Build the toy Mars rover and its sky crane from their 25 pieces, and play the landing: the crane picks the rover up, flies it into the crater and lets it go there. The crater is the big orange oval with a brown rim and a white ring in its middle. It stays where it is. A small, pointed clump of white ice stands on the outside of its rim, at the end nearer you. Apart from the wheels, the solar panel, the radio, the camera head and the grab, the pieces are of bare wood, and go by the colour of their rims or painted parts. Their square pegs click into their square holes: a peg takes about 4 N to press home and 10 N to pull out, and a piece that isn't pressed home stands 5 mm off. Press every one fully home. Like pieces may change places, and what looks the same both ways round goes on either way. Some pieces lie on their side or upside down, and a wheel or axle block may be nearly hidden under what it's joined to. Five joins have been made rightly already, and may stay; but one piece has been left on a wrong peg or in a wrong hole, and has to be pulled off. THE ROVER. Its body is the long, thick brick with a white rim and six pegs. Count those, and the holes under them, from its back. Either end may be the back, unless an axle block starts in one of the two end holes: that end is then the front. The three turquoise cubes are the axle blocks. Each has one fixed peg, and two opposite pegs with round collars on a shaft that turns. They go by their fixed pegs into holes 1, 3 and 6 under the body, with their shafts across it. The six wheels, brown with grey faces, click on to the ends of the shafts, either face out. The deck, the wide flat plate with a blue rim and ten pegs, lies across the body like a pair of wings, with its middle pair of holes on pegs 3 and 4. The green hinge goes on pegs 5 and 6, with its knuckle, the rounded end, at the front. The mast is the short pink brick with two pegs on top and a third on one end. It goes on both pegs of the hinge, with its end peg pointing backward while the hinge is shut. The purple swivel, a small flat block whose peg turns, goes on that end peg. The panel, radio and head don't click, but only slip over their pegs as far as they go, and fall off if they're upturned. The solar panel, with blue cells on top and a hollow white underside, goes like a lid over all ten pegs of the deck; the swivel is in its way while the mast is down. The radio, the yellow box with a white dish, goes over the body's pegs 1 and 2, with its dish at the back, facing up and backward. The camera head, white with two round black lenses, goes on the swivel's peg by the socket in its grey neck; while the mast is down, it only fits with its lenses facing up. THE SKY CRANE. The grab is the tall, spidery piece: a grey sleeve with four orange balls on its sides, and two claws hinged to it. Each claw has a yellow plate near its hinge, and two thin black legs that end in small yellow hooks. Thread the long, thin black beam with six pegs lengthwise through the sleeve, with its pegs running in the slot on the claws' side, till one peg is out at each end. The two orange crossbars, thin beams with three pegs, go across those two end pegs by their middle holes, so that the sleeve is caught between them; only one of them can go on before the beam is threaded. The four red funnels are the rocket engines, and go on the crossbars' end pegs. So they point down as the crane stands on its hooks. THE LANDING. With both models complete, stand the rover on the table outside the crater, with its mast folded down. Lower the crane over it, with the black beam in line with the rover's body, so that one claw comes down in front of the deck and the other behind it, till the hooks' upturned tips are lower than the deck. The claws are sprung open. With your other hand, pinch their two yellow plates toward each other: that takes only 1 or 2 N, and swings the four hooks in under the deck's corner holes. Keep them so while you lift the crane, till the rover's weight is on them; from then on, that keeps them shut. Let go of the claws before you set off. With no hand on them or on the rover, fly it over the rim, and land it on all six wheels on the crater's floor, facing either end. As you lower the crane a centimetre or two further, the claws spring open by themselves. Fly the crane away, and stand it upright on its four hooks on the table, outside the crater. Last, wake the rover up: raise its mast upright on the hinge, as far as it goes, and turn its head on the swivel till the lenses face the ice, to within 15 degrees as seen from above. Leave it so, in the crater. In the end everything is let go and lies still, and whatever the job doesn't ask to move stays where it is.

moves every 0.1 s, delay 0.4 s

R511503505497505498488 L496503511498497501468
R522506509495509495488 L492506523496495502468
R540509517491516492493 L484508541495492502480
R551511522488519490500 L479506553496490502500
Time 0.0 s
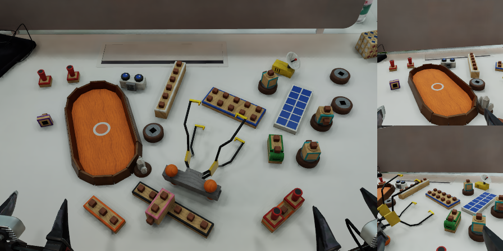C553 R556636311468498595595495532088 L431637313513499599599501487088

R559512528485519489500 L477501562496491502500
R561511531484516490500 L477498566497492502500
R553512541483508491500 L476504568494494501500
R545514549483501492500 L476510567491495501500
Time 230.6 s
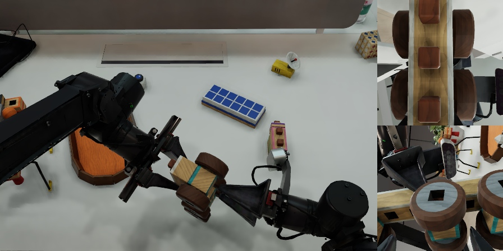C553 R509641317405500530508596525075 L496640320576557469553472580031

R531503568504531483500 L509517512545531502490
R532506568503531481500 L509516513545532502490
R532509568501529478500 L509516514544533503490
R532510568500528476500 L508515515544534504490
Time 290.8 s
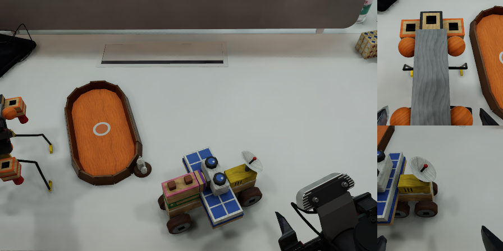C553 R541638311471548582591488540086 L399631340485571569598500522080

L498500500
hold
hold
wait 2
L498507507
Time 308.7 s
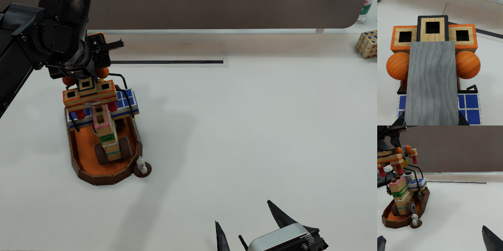C553 R515629303464500593593499536087 L441619379483573566596498528040

L498500500
hold
hold
hold
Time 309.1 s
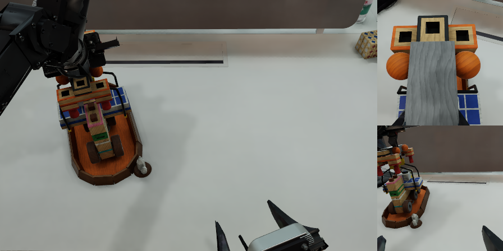C553 R515629303464500593593499536087 L438618378478572566595501531040

L500504500500500499490
L501508500
L501510501
L501509501
L501508502
L502511501
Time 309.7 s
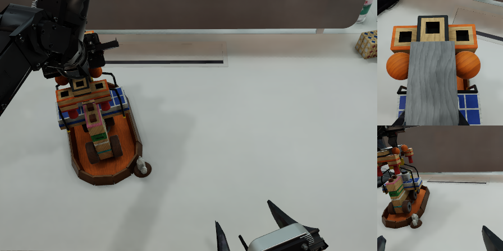C553 R515629303464500593593499536087 L438620378477572566595502531040

L502513500
L503516499497501499490
L503516498496502499490
L504515498496502498490
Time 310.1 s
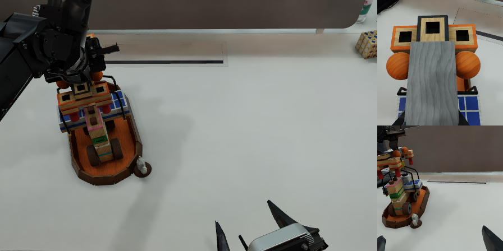C553 R515629303464500593593499536087 L437621379476570567595501532040

L504515497495502498490
L504514497495502499490
L504515497495502499490
L504515497495502499490
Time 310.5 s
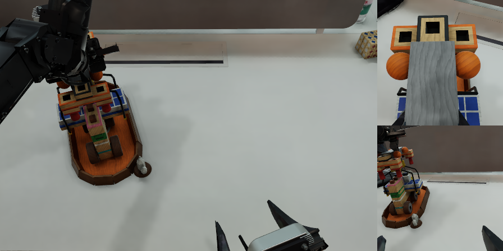C553 R515629303464500593593499536087 L437621379476568569594500533040

L504513497495502499490
L503511497496502499490
L502509497496501499490
L501507498497501500490
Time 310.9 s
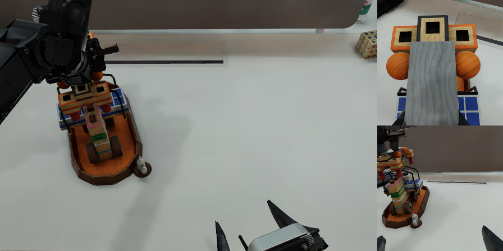C553 R515629303464500593593499536087 L437622379476569569595500533040

L499503499
hold
hold
L497495503499499500490
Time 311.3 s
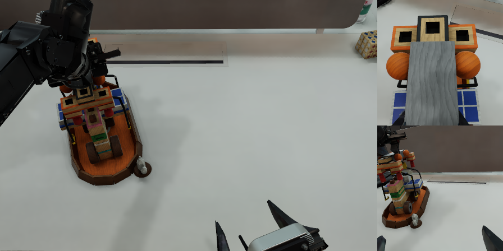C553 R515629303464500593593499536087 L438624378478571567595500531040

L493491507498498500490
L495477505
L496466500
L500461489
L503463482
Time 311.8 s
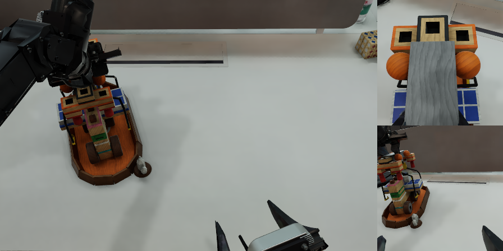C553 R515629303464500593593499536087 L438623379478572566595500531040

L506470469
L507475460497499502490
L500479456497499502490
L492476457
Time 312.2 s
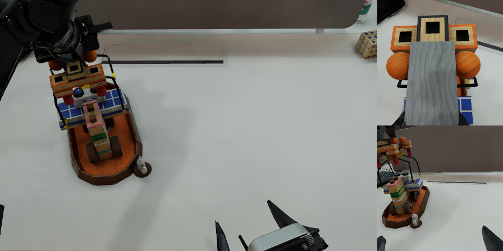C553 R515629303464500593593499536087 L437609380478571567595499532040

L480479466499500501490
L472484476497502501490
L459490483494507501490
L450492486492510500490
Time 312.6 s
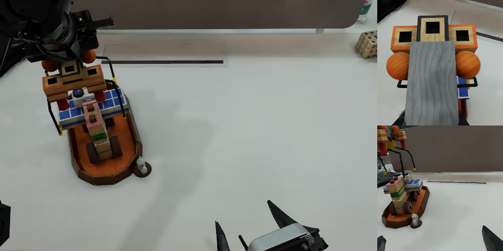C553 R515629303464500593593499536087 L440600367479573565595500531040

L441492485493512500490
L438496484494514500490
L445505486496514499490
L452505489500514499490
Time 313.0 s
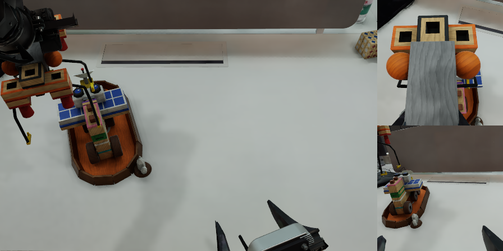C553 R515629303464500593593499536087 L425592358483576563596500527040

L462513495504512500490
L471521499506512499490
L476536500506510500490
L479546502507509500490
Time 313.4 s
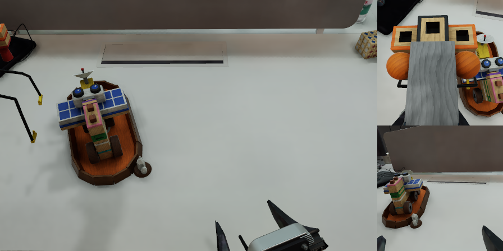C553 R515629303464500593593499536087 L402592352489580559598500518040

L479552502508508501490
L479552504509508501490
L481547505509508501490
L484542505509508501490
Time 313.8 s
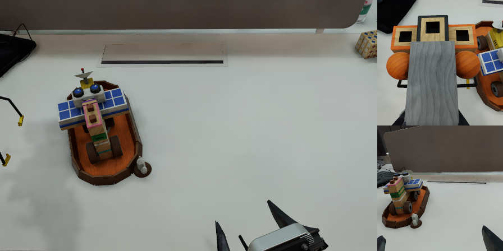C553 R515629303464500593593499536087 L389608348496579561600499508040

L492534505508507501490
L499528505506505500490
L503518506505504500490
L505512506504504499490
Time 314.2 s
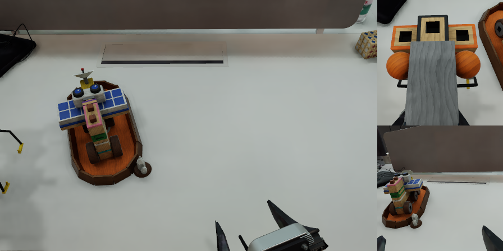C553 R515629303464500593593499536087 L381628346498576565600500504040

L505505504503503499490
L504505501
L504505498
L504505498
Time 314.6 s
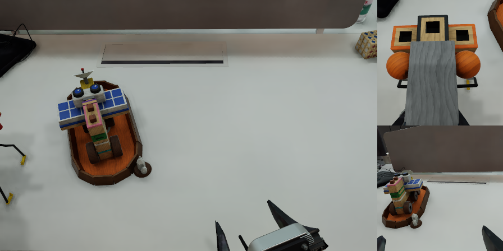C553 R515629303464500593593499536087 L378639347498573568600501502040

L504505498499502498540
L504505498499502498540
L504504499499502498530
L504503499499501498510
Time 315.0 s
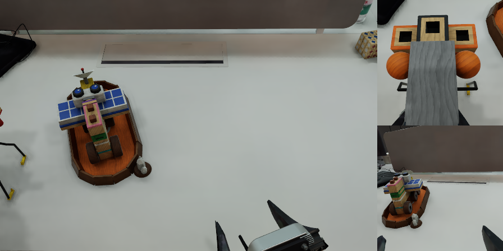C553 R515629303464500593593499536087 L378639348498571570600502501040

L503503499
L502503499
L501502499
hold
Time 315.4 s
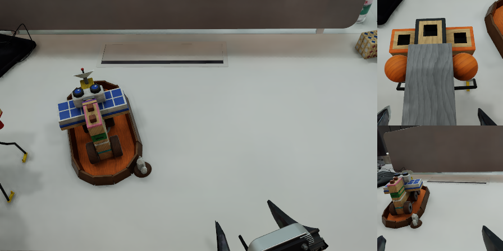C553 R515629303464500593593499536087 L379639347499572570600502500078

hold
hold
hold
hold
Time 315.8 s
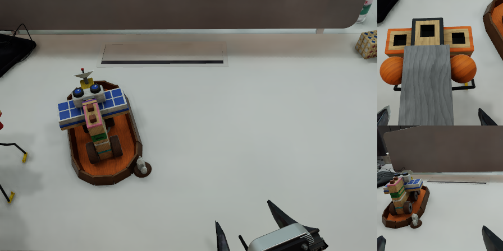C553 R515629303464500593593499536087 L379640347500572569600501499078

L500491493
L500483485
L503473480500500500478
L505467480500500500478
L516470490497499496486
L524474499493498493500
L539474508488497490500
